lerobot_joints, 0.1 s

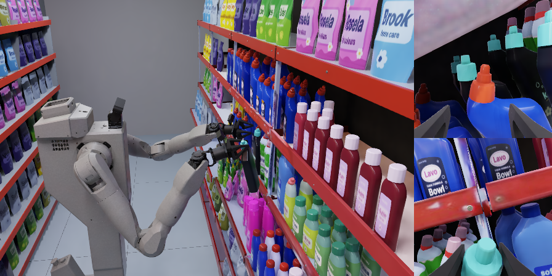R joints -31 -15 2 118 -34 -32 -26, 671 -284 246, 93 -12 35, -3 -96 -27, 34. L joints 50 35 -33 -94 23 18 8, 797 124 172, 85 -51 15, -38 -78 -50, 57. Torso joints -310. Base. Camera 303 -1715 811, 13 93 -34, 99 -14 0
{"right_j1.pos": -31.0, "right_j2.pos": -14.7, "right_j3.pos": 1.9, "right_j4.pos": 118.2, "right_j5.pos": -34.0, "right_j6.pos": -31.8, "right_j7.pos": -26.4, "right_grip.pos": 38, "left_j1.pos": 50.3, "left_j2.pos": 35.0, "left_j3.pos": -33.2, "left_j4.pos": -93.6, "left_j5.pos": 23.1, "left_j6.pos": 18.0, "left_j7.pos": 8.3, "left_grip.pos": 63, "t1.pos": -310.0, "forward.pos": 0.0, "left.pos": 0.0, "turn_left.pos": 0.0}

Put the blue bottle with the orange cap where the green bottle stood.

{"right_j1.pos": -31.0, "right_j2.pos": -14.7, "right_j3.pos": 1.9, "right_j4.pos": 118.2, "right_j5.pos": -34.0, "right_j6.pos": -31.8, "right_j7.pos": -26.4, "right_grip.pos": 0, "left_j1.pos": 52.7, "left_j2.pos": 32.4, "left_j3.pos": -34.6, "left_j4.pos": -89.5, "left_j5.pos": 22.0, "left_j6.pos": 16.6, "left_j7.pos": 8.6, "left_grip.pos": 65, "t1.pos": -310.0, "forward.pos": 0.0, "left.pos": 0.0, "turn_left.pos": 0.0}
